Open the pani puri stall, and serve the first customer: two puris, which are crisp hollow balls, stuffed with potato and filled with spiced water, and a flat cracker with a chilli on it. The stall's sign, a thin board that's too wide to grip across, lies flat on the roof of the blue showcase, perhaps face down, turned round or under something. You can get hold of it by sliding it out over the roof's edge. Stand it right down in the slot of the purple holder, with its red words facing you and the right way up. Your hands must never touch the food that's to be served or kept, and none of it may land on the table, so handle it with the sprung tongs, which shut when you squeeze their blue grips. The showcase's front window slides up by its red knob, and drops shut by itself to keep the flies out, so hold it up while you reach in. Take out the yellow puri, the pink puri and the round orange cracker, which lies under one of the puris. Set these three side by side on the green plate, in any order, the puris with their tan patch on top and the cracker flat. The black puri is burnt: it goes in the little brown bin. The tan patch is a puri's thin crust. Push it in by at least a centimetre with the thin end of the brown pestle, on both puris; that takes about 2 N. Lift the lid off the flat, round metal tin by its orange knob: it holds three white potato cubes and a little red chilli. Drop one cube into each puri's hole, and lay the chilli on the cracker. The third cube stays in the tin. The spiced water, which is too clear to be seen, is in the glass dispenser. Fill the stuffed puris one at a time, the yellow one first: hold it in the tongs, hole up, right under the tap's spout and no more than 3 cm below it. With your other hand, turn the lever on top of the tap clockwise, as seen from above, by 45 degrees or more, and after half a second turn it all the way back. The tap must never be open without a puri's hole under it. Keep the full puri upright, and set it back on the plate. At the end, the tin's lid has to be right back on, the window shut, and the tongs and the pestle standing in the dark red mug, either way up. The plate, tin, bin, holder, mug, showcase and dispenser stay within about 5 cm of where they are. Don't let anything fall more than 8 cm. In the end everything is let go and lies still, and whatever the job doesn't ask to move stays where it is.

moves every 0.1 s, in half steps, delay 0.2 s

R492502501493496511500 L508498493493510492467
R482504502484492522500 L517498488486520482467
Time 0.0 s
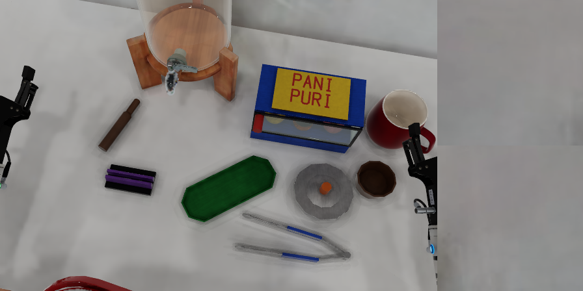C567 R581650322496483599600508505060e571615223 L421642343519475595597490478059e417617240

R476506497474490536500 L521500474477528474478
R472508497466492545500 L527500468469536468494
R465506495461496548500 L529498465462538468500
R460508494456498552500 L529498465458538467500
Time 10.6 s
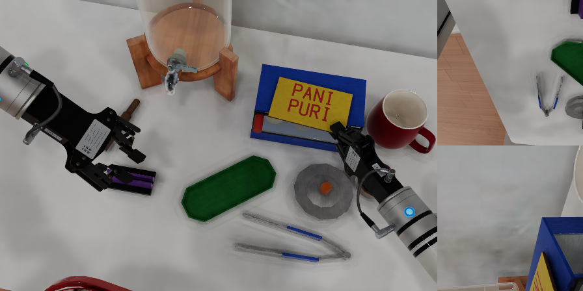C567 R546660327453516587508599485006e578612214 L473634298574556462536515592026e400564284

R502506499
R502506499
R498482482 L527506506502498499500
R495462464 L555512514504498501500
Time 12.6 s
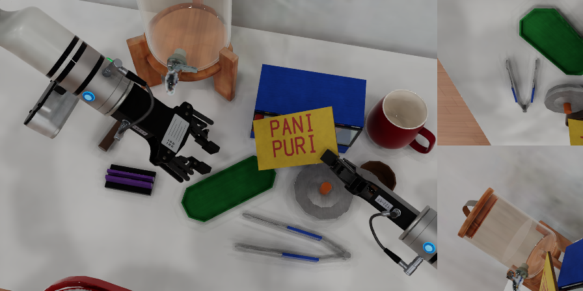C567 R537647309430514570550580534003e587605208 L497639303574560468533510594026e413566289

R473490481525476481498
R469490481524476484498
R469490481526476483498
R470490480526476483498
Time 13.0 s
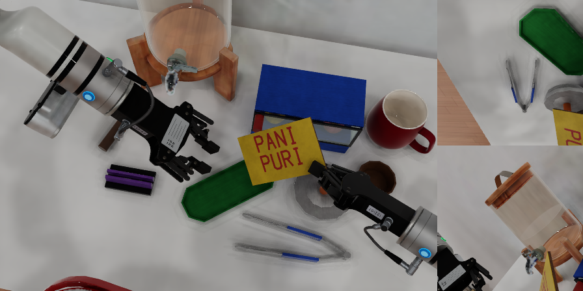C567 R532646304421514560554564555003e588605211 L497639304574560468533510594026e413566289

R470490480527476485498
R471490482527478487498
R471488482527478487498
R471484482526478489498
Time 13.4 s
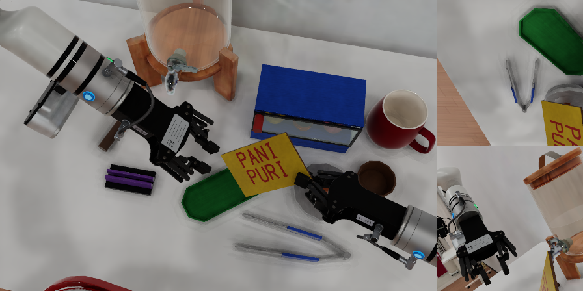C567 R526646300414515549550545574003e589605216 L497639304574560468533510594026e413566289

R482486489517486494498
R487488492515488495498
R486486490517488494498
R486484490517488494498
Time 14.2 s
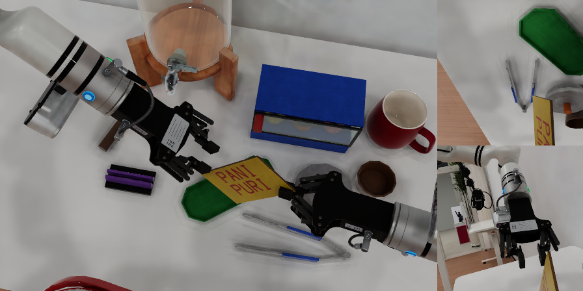C567 R520644295408515536538518591004e589604221 L497639304574560468533510594026e413566289

R493488498506496500498
R496490499
R497490499
R498492501
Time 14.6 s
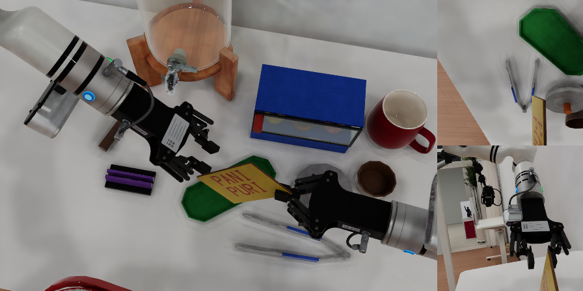C567 R519644294407515533534511593004e589604223 L497639304574560468533510594026e413566289

R498492501
R498492501
R498494501
hold
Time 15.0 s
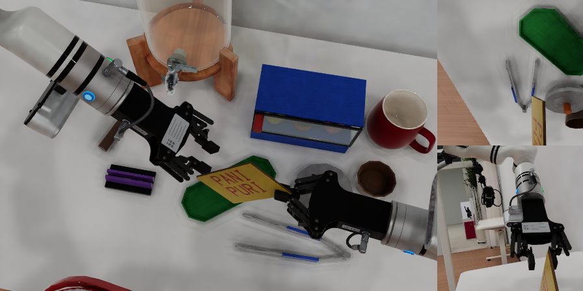C567 R519643294407515533534511593004e589604222 L497639304574560468533510594026e413566289

hold
hold
L510506492
L517510488498502501500
L517510486
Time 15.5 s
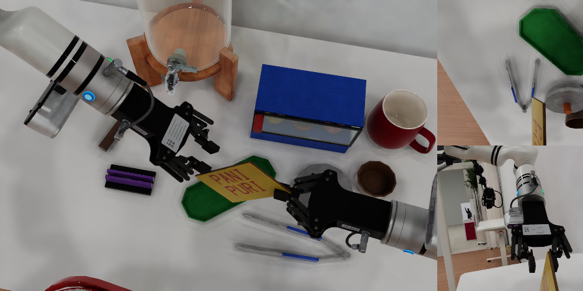C567 R518643294406514533534511593004e589604222 L498639304574560468533510594026e413566289

L513508489
L512508492
L512508492
L510510492
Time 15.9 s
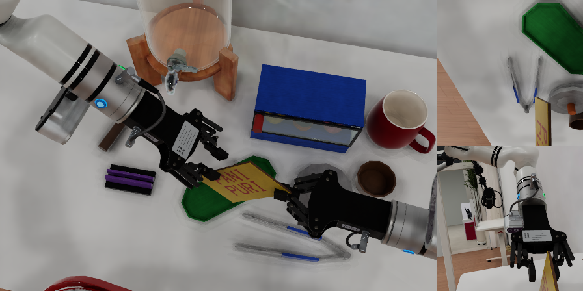C567 R518642294407514533534511593004e589604222 L500641302573560467534510594026e414567290

L512508492
L512508492
L508506493
L503502497500500500474
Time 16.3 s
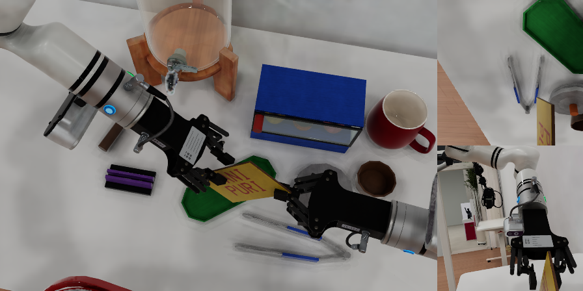C567 R518642294407514533534511593004e589604222 L503643301573560467534510594026e415568290

L499500498500500500474
L499500498500500500486
hold
hold
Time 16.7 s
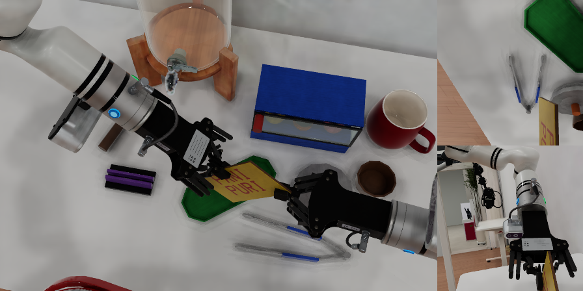C567 R519642294407514533534511593003e589604222 L504643300573560467534510594003e416569290

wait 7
R500500500500500500524
R500500500500500500524
R500500500500500500518
hold
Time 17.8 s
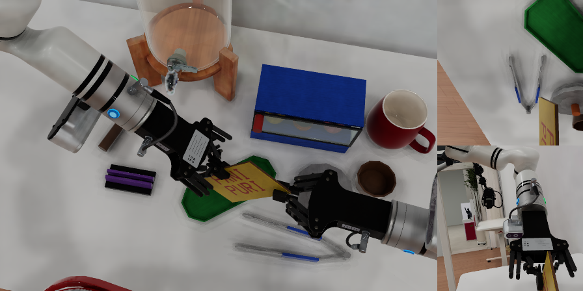C567 R518642294407514533534511593015e589604222 L503643300573560467534510594003e416569290

hold
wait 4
R527496491
R553492483
R561506480499500490534
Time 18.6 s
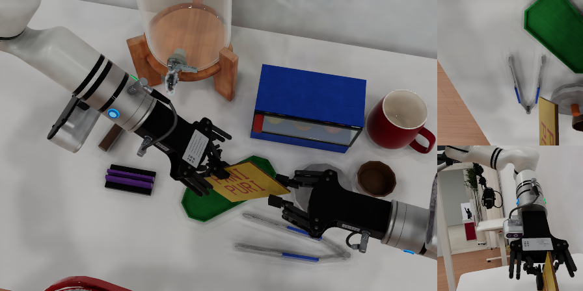C567 R519642294406514532534511593026e589604222 L503643300573560467534510594003e415569290

R552518479496498480534
R538538481493496465522 L485508505504500507498
R526556483490496451505 L469516508507498516498
R522560482493494446500 L448522515515494527498
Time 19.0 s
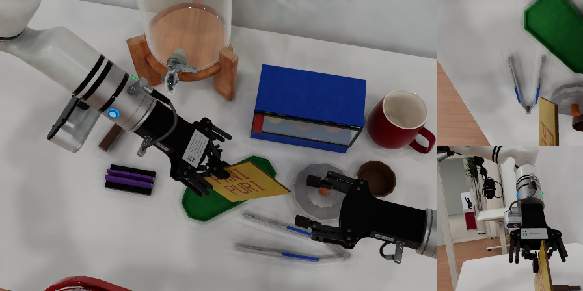C567 R529644290408523531534510593057e595599220 L503644300573560467533510594003e415567290

R522560482493492446500 L439524518519494534498
R522560484492492448500 L430526523523494539498e477442495
R523556486493490447500 L430526525526494540498e488444495
R523556486493488447500 L430530523526496540498
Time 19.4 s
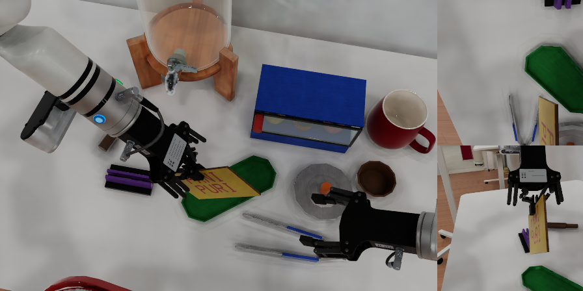C567 R533656287421557525534506594059e602588218 L492649302559577476527509596003e412558290

R522554489493486447500 L432530522524498541498
R521550493494486449500 L433530526524498541498
R518542496496484455500 L433532526524498541498
R513532500497486465500 L435536525521500537498
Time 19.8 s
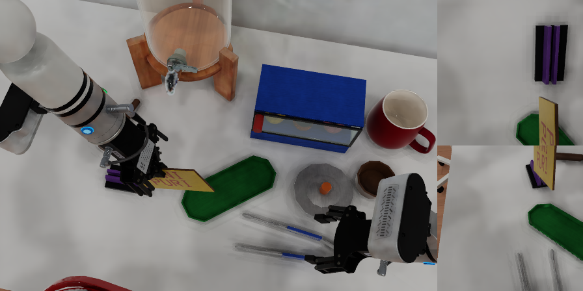C567 R537669282446583514530503595059e606578229 L477657306534594492519502598003e414547290

R506524500496490474500 L435542521517504534498
R499512498498494488500 L446536515511502528498
R496502499501494497500 L459528511509502520498
L478516505506500511498
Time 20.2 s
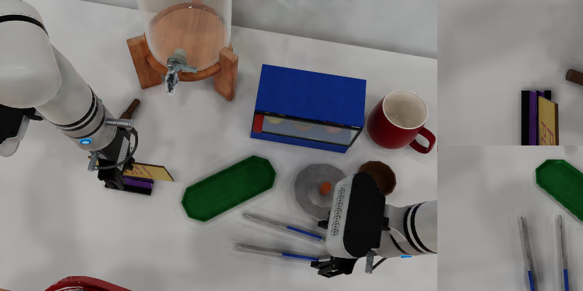C567 R540675282466594508525501597059e603574242 L463664311509599506517493598003e420546291

L493506498
L501502496
hold
hold
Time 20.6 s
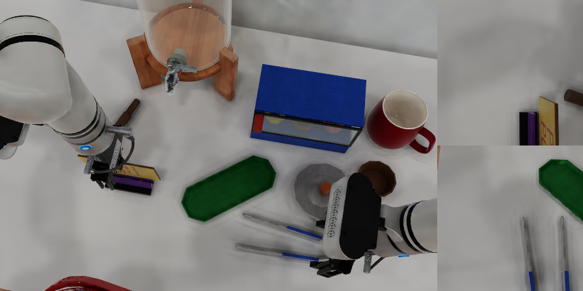C567 R539675282466594508523500597059e602575242 L460667312502600509517491598003e422548292

R498506501
R496512501
R497512503 Le482520497
R497512503 Le476526497
R497514503 L495502497
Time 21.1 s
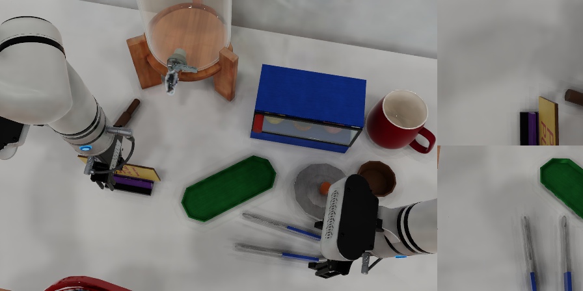C567 R539677282466594507523501597059e602576243 L460667312502600509518491598003e422549292

R497512503
R497512503 L503498503
R495514504 Le475532495
R496512501 Le471540495
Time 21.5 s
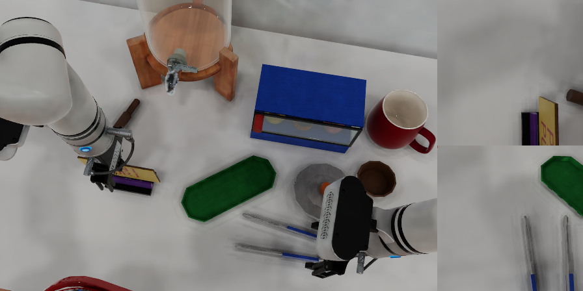C567 R538679282466594507523501597059e601577243 L460667312502600509518491598003e419552292

R497512503 L491504499
R497514503
R497514503501502497500 L503498503
R494512502 L501498504e481532494
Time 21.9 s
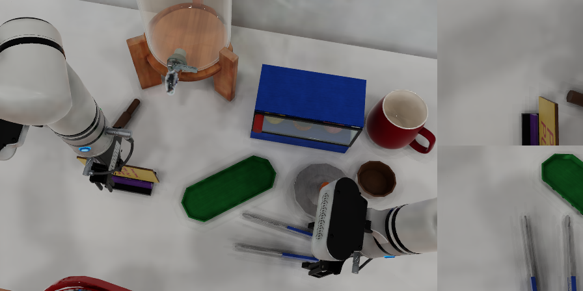C567 R537682282466594507523501597059e600579244 L459667312501600509518491598003e416556291

R494512502 Le479536494
R494512502 L495504497
R497512503 L502504499
R494514502 L509506501501500497498
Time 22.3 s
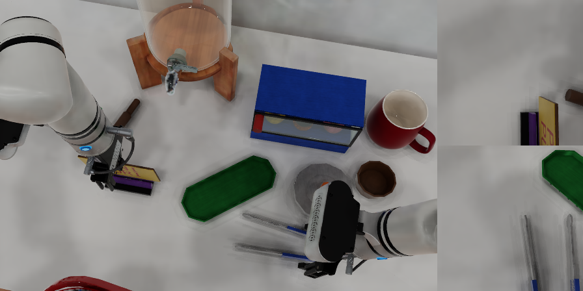C567 R536684283467594508524500597059e599581244 L459667312501600509518491598003e415559291

R497512503 L507508502
R497512503 L503510501e487530494
R497514503 L500510500e487532494
R496512501 L497510499
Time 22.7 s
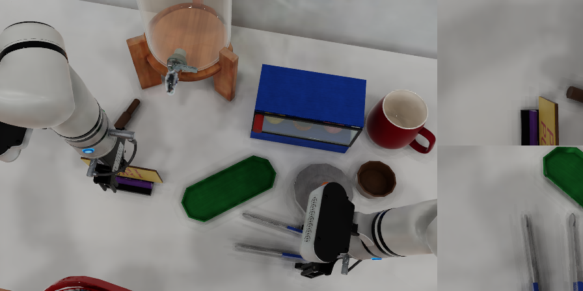C567 R535686283467594508524500597059e598583245 L460668312502600509518491598003e415560291

R498506501 L499510503
L501512502
L501514502
L501514502
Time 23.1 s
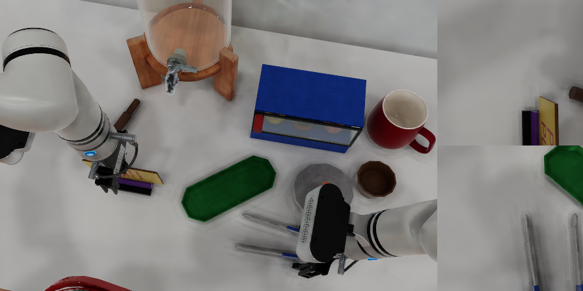C567 R535688283467594508524500597059e597584245 L460671312502600509518491598003e414563290

L501508502
R500500500 L500500500
hold
L500498500
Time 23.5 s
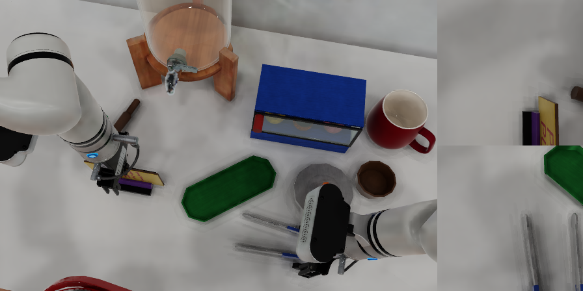C567 R535688283467594508524500597059e597584245 L461672312502600509518491598003e415565290

L500496500
hold
hold
hold
R500500500500500500484 L498498501500500500524
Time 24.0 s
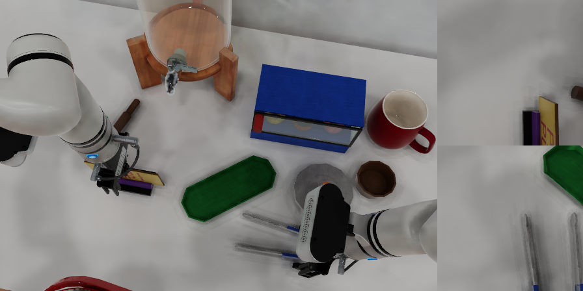C567 R535688283467594508524500597059e597584245 L461672312502600509518491598003e415565290

R500500500500500500484 L498500501500500500524
R500500500500500500489 L500500500500500500518
hold
hold
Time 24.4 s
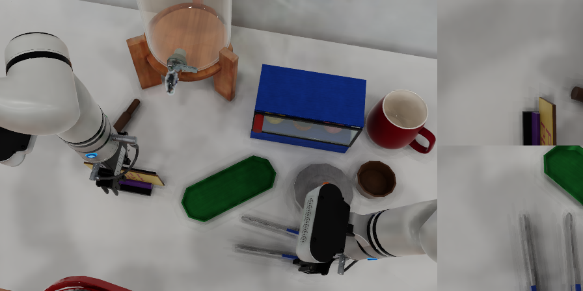C567 R535688283467594508524500597046e597584245 L460672312502600509518491598024e414565290

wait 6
R500476500 L499472498
R500452500 L499446496
R501446508491510499500 L516446510506518492507
R501454510480520498500 L533460517512534484507
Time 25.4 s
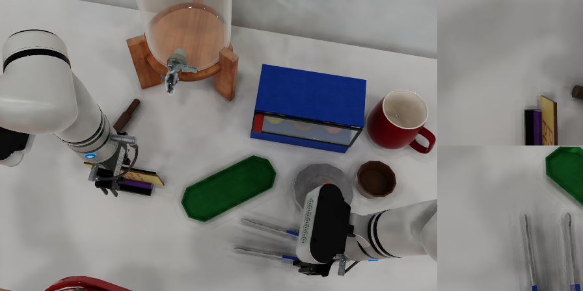C567 R534685282467594508524500597045e597582246 L461669311503600508518491598025e413564290

R495462518470540493500 L552474523520548477500
R495468523463556485500 L562484528525558473500
R485474526477564482500 L570490528527560472500
R484480528493570477500e464494539 L574492528531558473500
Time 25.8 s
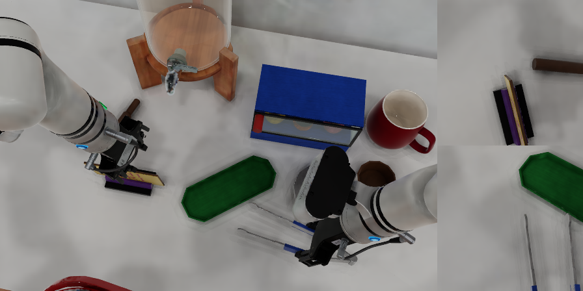C567 R535677284472596498546516587045e595577253 L469661314519597516545477587031e408560288

R488488523506566479500e476504523 L579494529534556474500e477548480
R487490523515564482500 L581498524536556474500e486554482
R489492518521562487500 L583502523538550473500
R489492518524562490500 L586502525539548472500
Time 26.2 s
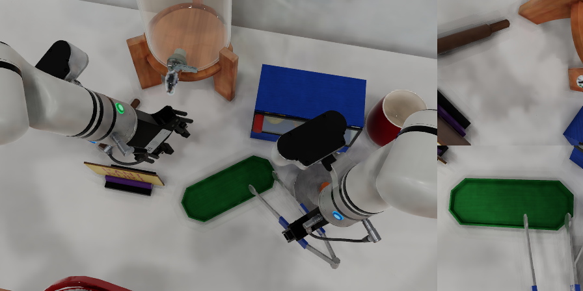C567 R533674289486599505587509548045e588576261 L486659320545586523570449550031e403566285

R489494512526556496500 L583500523538544473500
R490496509525552498500 L571498523528532476500
R492498502513528500500 L552494519518518479500e507590464
R492500501509516501500e484534488 L542502507513514481500e508596453
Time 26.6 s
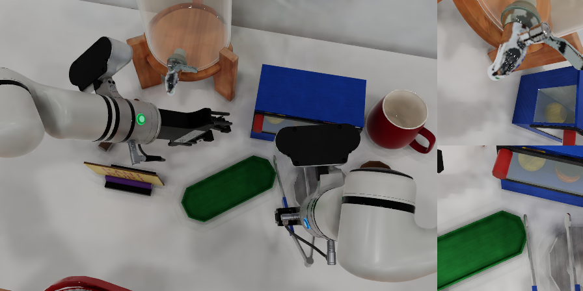C567 R532672293500597526600499503045e583582262 L502659325567570525571430505031e405576283

R497498505511524503500e483538487 L535510499510514484500
R494500502507516502500 L522508497501506491500
R494500500 L508506493494498496500
hold
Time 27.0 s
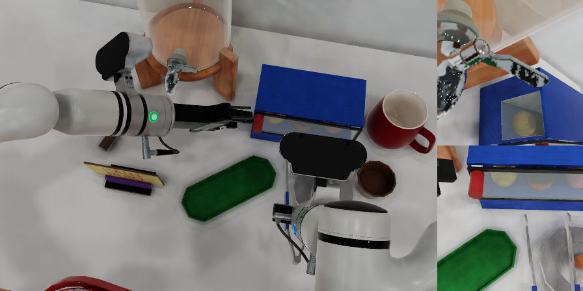C567 R531672294504594533599500486045e580589260 L510658328577558524562423487031e407591276

hold
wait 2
L514510504
L526520508
L532522507
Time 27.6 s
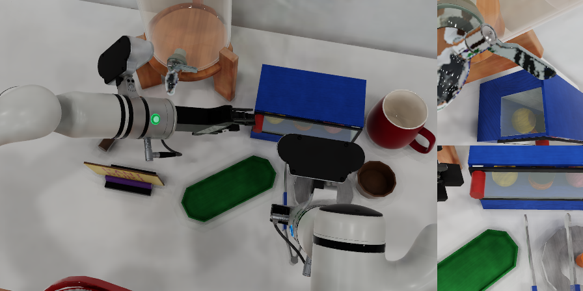C567 R531672294504594533599500485045e579590260 L510659328578558524562422488031e408593276

L531520505
L527518506
L525514505
L515508501
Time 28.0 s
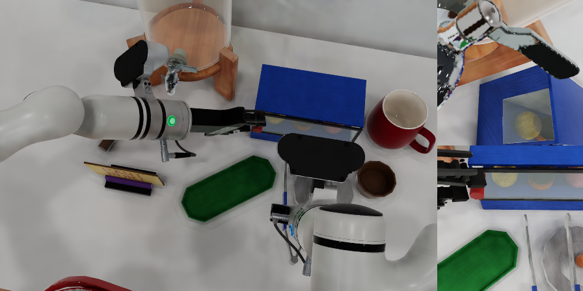C567 R531672294505594533599500485045e579590260 L515664330578558524562422488031e414596276

L506502500
L501498502501500502477
L501498502501500502477
L501498502503500501485
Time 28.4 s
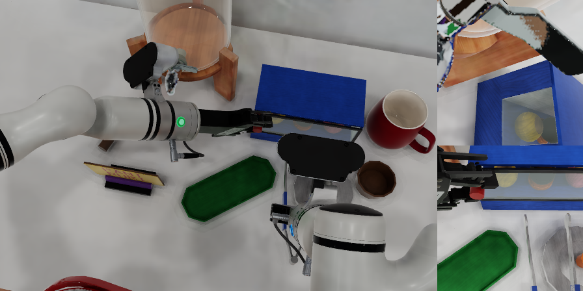C567 R531672294504594533599500485045e579590260 L518665330578558524562422489028e418597276

L499498503502500499494
L499498503502500499494
L499500503500500500494
hold
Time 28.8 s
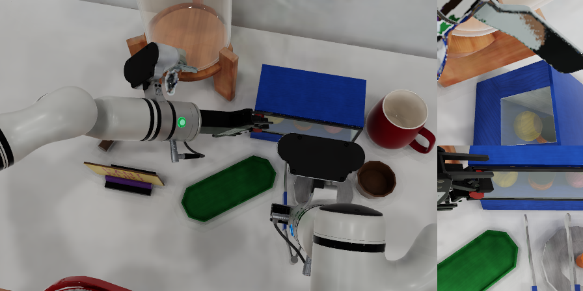C567 R531672294505594533599500485045e579590260 L518665330578558524562422488015e417597276

hold
L501478502
L501456502
L499442503
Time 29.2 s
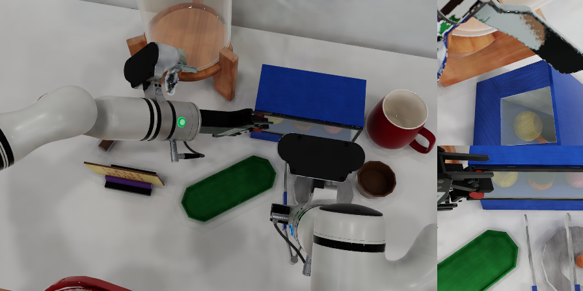C567 R531672294505594533599500485045e579590260 L518665330578558524562422489015e417596277

L499440503
L499444503
L499448503
L499470503
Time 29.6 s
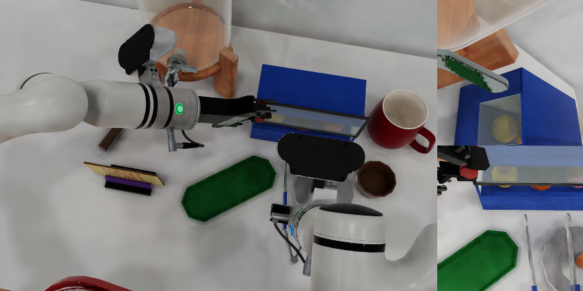C567 R531672294505594533599500485045e579590260 L518654329578558524562422490015e413588281

L499488503
hold
hold
hold
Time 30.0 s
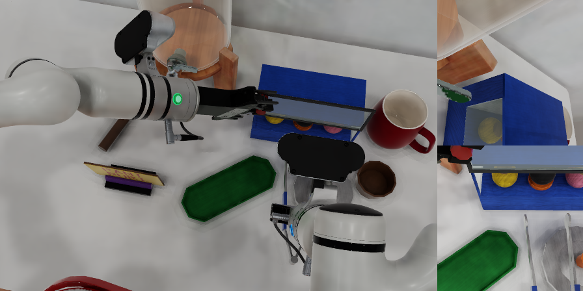C567 R531672294505594533599500485045e579589260 L518649329578558524562422489015e411583283

hold
R516500510500492500500
R531502519502482499500
R537504536499488498500
R528506548495494497500
R513502553
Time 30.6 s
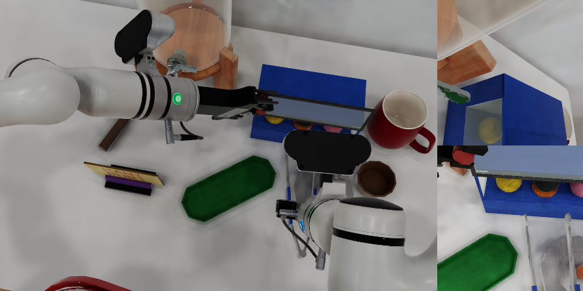C567 R534672297502594534600500493045e583587259 L518649329578558524562422489015e411583283

R507502546496500501500
R502502539
R504498539
R502500531
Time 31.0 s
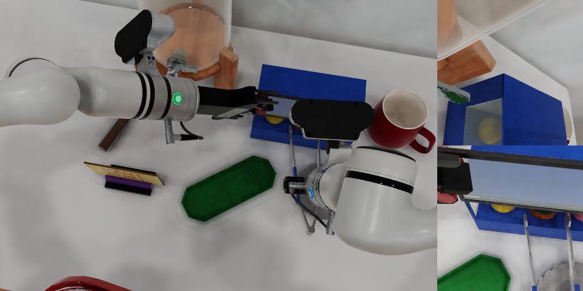C567 R537673307502595532600500496045e583583261 L518649329578558524562422488015e411583283

R498502526e489506504
R496502514498500501489e494508500
R498504501498500501489
R501502496498500501492
